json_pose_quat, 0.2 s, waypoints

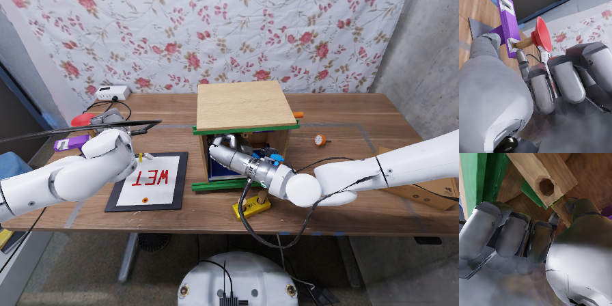R 514 54 213, 90 14 42, 15 -99 1, 14, tips -54 -152 226, -54 -174 228, -20 -142 134, -1 -145 130, 17 -145 120. L 495 431 168, 6 97 -23, 99 -4 11, 31, tips -76 147 216, -76 188 216, -35 150 115, -16 152 116, 7 157 113. Camera 42 28 609, 68 1 -74, 0 -100 -1
{"right": {"position": [0.514, 0.054, 0.213], "rotation": [0.060, -0.539, -0.044, -0.839], "gripper": 0.014, "thumb": [-0.054, -0.152, 0.226], "index": [-0.054, -0.174, 0.228], "middle": [-0.020, -0.142, 0.134], "ring": [-0.001, -0.145, 0.130], "little": [0.017, -0.145, 0.120]}, "left": {"position": [0.495, 0.431, 0.168], "rotation": [0.397, -0.542, -0.569, -0.475], "gripper": 0.031, "thumb": [-0.076, 0.147, 0.216], "index": [-0.076, 0.188, 0.216], "middle": [-0.035, 0.150, 0.115], "ring": [-0.016, 0.152, 0.116], "little": [0.007, 0.157, 0.113]}}

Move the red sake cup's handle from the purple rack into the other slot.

{"right": {"position": [0.513, 0.054, 0.212], "rotation": [0.061, -0.537, -0.045, -0.840], "gripper": 0.000}, "left": {"position": [0.515, 0.449, 0.153], "rotation": [0.411, -0.505, -0.422, -0.631], "gripper": 0.033, "thumb": [-0.076, 0.148, 0.215], "index": [-0.076, 0.187, 0.216]}}
